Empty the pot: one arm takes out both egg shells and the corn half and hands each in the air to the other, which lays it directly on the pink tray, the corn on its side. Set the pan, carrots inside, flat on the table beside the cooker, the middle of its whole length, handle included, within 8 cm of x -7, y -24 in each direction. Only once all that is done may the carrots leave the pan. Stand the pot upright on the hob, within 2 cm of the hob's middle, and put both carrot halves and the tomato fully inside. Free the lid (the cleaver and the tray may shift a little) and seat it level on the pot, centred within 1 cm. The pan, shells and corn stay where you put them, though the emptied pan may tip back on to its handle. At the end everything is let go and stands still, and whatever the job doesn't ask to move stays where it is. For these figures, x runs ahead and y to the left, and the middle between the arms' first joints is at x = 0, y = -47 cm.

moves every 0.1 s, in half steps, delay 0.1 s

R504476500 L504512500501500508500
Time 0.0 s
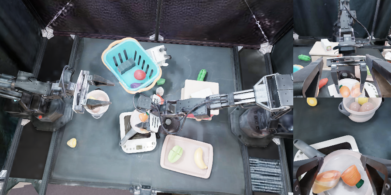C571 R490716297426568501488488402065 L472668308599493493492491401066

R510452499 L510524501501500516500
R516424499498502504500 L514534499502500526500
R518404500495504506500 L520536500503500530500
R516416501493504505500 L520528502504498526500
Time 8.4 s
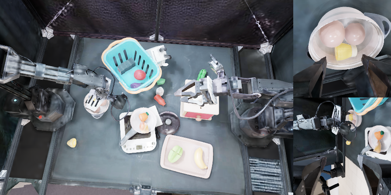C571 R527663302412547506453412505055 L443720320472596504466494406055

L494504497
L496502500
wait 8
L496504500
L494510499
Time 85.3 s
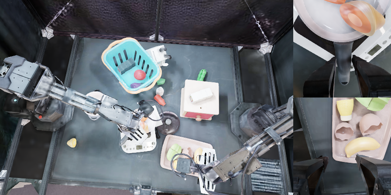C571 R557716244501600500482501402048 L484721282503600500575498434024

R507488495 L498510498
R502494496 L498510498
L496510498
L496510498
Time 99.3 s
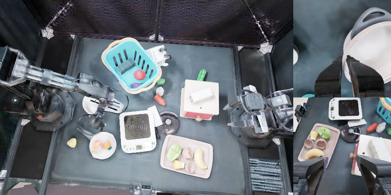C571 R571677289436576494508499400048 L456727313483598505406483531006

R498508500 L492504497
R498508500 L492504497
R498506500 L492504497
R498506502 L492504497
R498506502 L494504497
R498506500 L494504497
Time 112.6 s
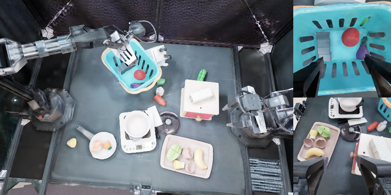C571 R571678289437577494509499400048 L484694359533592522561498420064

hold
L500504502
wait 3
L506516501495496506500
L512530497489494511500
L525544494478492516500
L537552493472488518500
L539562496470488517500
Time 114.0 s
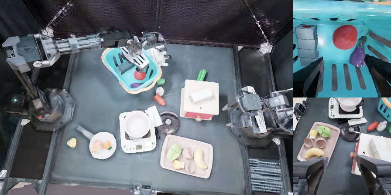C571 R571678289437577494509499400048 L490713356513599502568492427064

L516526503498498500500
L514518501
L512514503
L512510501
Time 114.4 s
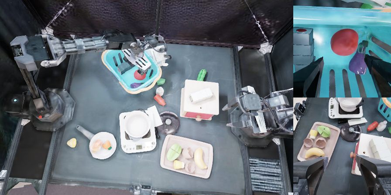C571 R571678289437577494509499400048 L491718357512599501569492428064

L510510499
L506510499
L504512498
L502514496
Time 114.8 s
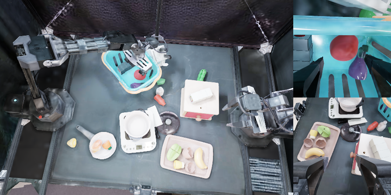C571 R571678289437577494509499400048 L493721357513599501569492428064

L500512496
L500506496
L501502494
hold
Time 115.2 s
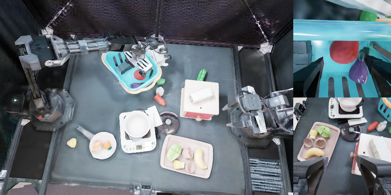C571 R571678289437577494509499400048 L493722357513599501569492428064

hold
L501500494
L501498494
L500500496
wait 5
L502506500
L502512498
L502516498
L504516498
L504518496
L504518496
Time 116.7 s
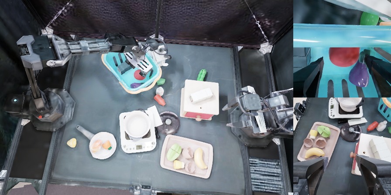C571 R571678289437577494509499400048 L493725357513599501569491428064

L502516496
L502516496
L502518496
L502518496
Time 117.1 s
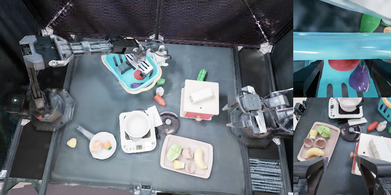C571 R571678289437577494509499400048 L494727357513599501569491428064

L502520496
L502518498
L500514498
L500508498
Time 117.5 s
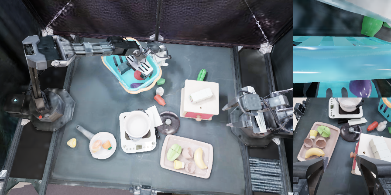C571 R571678289437577494509499400048 L494730357513599501569491428064

L500504498
L500502498500500500460
L498502498500498500460
L500502498500500500460
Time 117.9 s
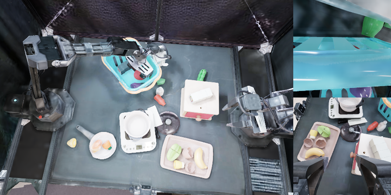C571 R571678289437577494509499400048 L494731357513599501569491428053

L500502498500500500460
L500500498500500500460
L500502498500500500460
hold
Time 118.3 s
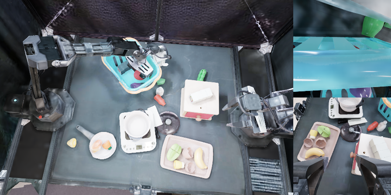C571 R571678289437577494509499400048 L494731357513599501569492429053

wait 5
L496478500
L494456499
L490418501
L492386503
L493362507503500494490
L491354511503500494490
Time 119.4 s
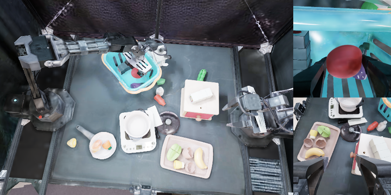C571 R571678289437577494509499400048 L491717355511599500569492428053

L490354501505502492490
L491356493505506492490
L499392466509516489490
L507428442511524487490
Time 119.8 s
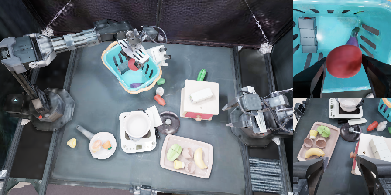C571 R571678289437577494509499400048 L489696354514599501567491426053

L512456431511526487490
L511476427511528489490
L509486427513528489490
L510488435513526489490
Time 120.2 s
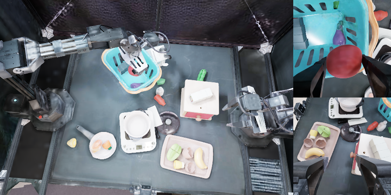C571 R571678289437577494509499400048 L491691340521598504554492416053

L511490429511528489490
L511492429511528489490
L510492435511526491490
L511492429511528491490
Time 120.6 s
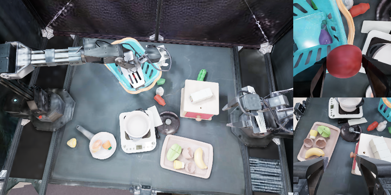C571 R571678289437577494509499400048 L493691327527596506539495408053

L511492427513528489490
L510494433511526489490
L510504431511526489490
L510512431509524491490
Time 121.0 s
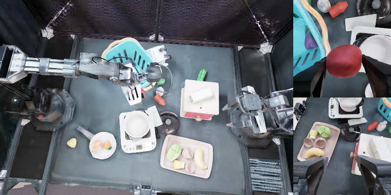C571 R571678289437577494509499400048 L494691314533594507523499403053

L513516427509522491490
L513526429509520491490
L509534443507516493490
L508536457505512494490
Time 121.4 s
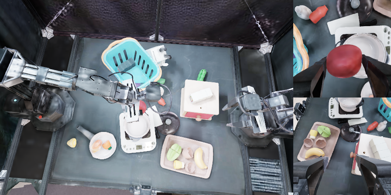C571 R571678289437577494509499400048 L496695300539592507510503401053

L507532467504508496490
L508522479504504498490
L506520482502504498490
L505518484
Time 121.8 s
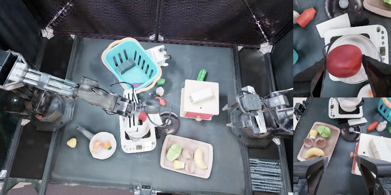C571 R571678289437577494509499400048 L496699295541591506506504400053

L505518488
L505516490502502500490
L505516490
L505514490502502498490
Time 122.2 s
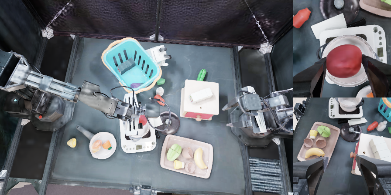C571 R571678289437577494509499400048 L497702293541591506505504400053

L503514488
L503510494
L502506500
L504502502
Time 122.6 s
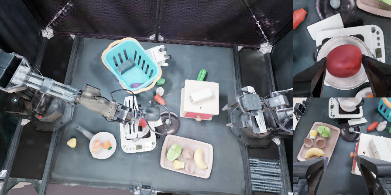C571 R571678289437577494509499400048 L497704291542591506505504400053

L502502502
L502502502
L504500502
L504500502
L504500502
L504500502
L504500502
L504500502
L504500502
L504500502
L504500502
L504500502
L502500502
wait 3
L503516506
L505532509
L503546508
L503550508
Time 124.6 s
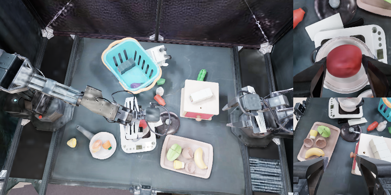C571 R571678289437577494509499400048 L497708291542590506504505400053

L503548508
L503548508
L501544508
L501538508
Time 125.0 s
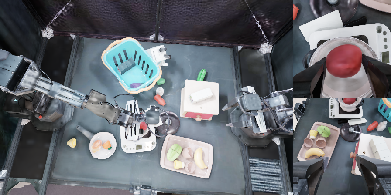C571 R571678289437577494509499400048 L498717291542590506504505400053

L503530508
L505526509
L503516508
L501508508
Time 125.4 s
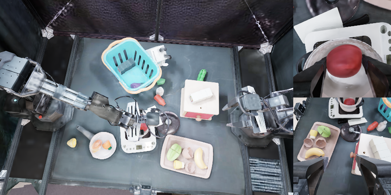C571 R571678289437577494509499400048 L498721291542590506504505400053

L501502508500498500514
L499502508500498500508
L501500508500498500506
L499502506
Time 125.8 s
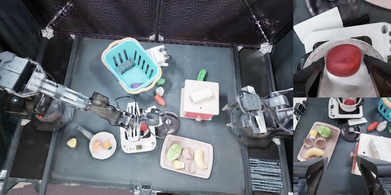C571 R571678289437577494509499400048 L498721292542590506504505400061

L497476506
L495450506
L486424499500496502500
L479406488498492504500
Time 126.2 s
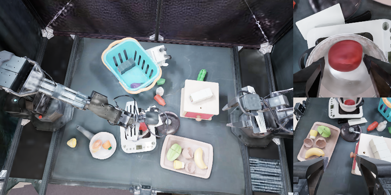C571 R571678289437577494509499400048 L496717293540591507506505400061

L460430474495486508500
L443456463493482511500
L432478457493480515500
L454484472495488510500
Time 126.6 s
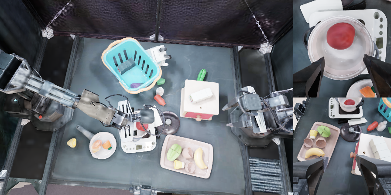C571 R571678289437577494509499400048 L487709287532594508516503401061

L450492475497486512494
L438496472495482516494
L425498465494478518500
L446498473495488514500
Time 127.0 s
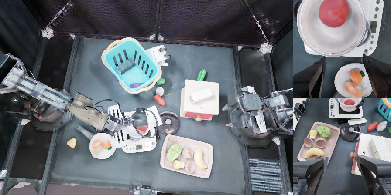C571 R571678289437577494509499400048 L477708282524597508526501404055

L444498475495488514500
L436498474493482513500
L425498467490478517500
L446500473495488512500
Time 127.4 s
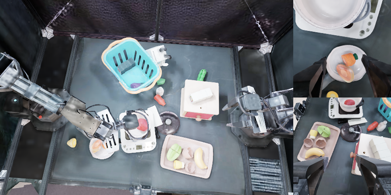C571 R571678289437577494509499400048 L467708277515599505536499407055

L448508477495490512500
L446516479495488512500
L444518477495488512500
L450516477495490510500
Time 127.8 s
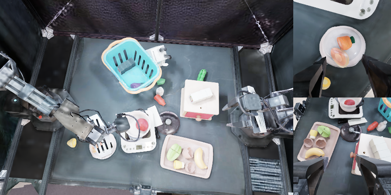C571 R571678289437577494509499400048 L458710272509600502543498410055

L463512485497494508500
L475514490498496504500
L480518494
L484518495
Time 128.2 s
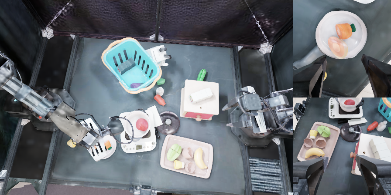C571 R571678289437577494509499400048 L453712270506600501546498411055

L486516495
L486514497
L486516497
L488516497
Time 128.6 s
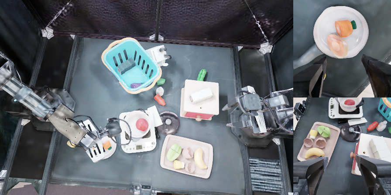C571 R571678289437577494509499400048 L451715269506600500546498411055

L490512499
L492510501
L494506501
L496506502
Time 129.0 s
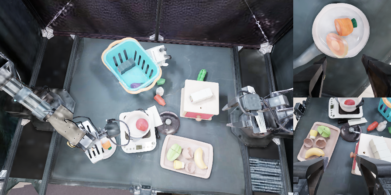C571 R571678289437577494509499400048 L450716269506600500546497411055

L496504502
L496504502
L498504502
L498504502
L496504502
L498504502
L496504504
L496504502
L496504504
L496504504
L496504502
L498502502
L498502502
L496504502
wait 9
L498506502504494504495
L497512506505492507495
L497512506505490507500
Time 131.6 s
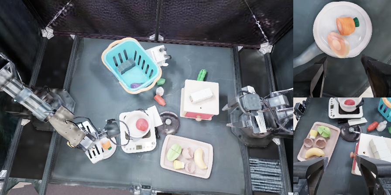C571 R571678289437577494509499400048 L449718269503600503548501412051

L502510504506490505500
L504510502506490505500
L506510503506492505500
L508508501504492502500
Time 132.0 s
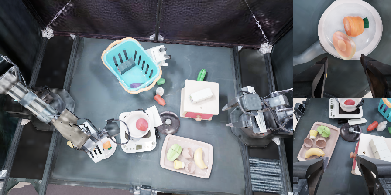C571 R571678289437577494509499400048 L448721270498600507553507416051

L508508501504490502500
L510506501504492502500
L510506499502494500500
L510508499502496500500
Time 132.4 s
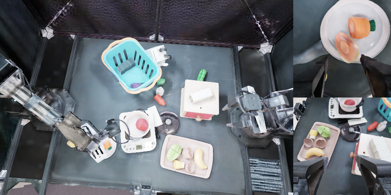C571 R571678289437577494509499400048 L447723271494599510556512418051

L510510499
L512510499500496498500
L510510499500494498500
L508512501
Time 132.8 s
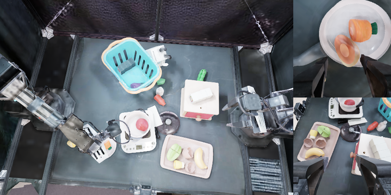C571 R571678289437577494509499400048 L447726271493599511558513419051

L506508503
L506510503
L504512504
L503516506
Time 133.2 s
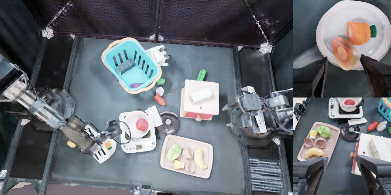C571 R571678289437577494509499400048 L448728270494599511558512420051

L504516504
L504514504
L504514504
L504514504
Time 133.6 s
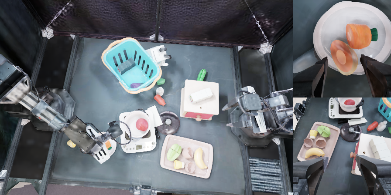C571 R571678289437577494509499400048 L448731270494599511558512420051

L502516504
L504510504
L501504506
L501500506500498500460
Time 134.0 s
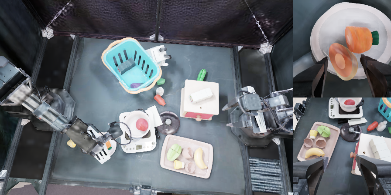C571 R571678289437577494509499400048 L448733270494599511558512420051

L502500504500498500460
L502500504500498500462
L503502506502498500469
L501502506502498500471
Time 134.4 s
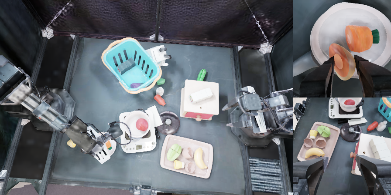C571 R571678289437577494509499400048 L448732270494599510559512420029

L503502506502498500472
L502502504502500500472
L502502504
L503502506
L501502506
L501502506
L501502506
L501502506
L501502506
L503480506
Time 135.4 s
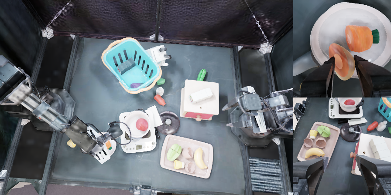C571 R571678289437577494509499400048 L448732270494599510559512420028

L506460505
L517434512500502500490
L531414513496502498477
L554402525493504493478
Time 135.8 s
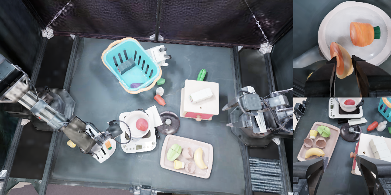C571 R571678289437577494509499400048 L449724272492599512557514419022

L571398537491506491479
L584400544489508491479
L588402548489508491490
L586426548491506491490
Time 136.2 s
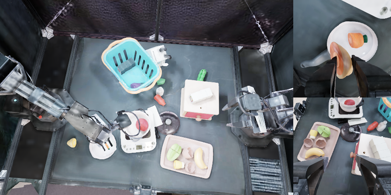C571 R571678289437577494509499400048 L460709279495600507553509415021

L582446546491506491490
L578462543493506493490
L577476541493504493490
L569486539495504493490
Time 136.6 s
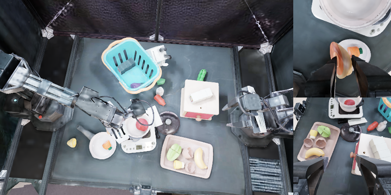C571 R571678289437577494509499400048 L472703286497600504549505413021

L561492534495502493490
L554490529495502493490
L542488522497502494490
L537488517497502492490
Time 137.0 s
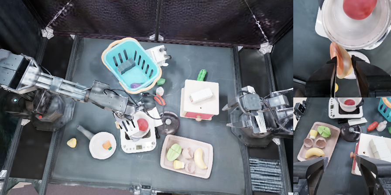C571 R571678289437577494509499400048 L480704291498600502548503412021

L533488515497502492490
L531488513497502494490
L531486515499500494490
L529486515499500494490
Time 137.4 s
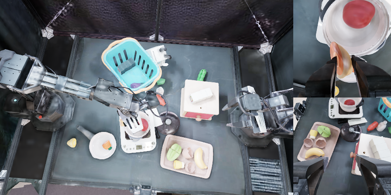C571 R571678289437577494509499400048 L483705293498600501547502412021

L527486515499500494490
L527486515497500494490
L521486510497500494490
L517486508499500494490
